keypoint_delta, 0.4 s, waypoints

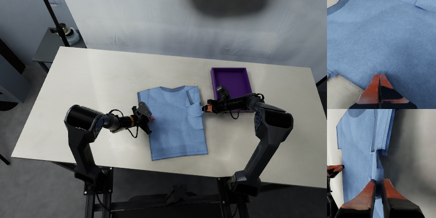R 232 894 460, -74 66 16, 67 75 2, 11. L -43 938 423, 63 67 39, 52 0 -85, 0. Camera 952, 2 89 46, 100 -2 0

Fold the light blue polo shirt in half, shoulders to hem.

R508480498484483501518520502 L486459503512506469472506529
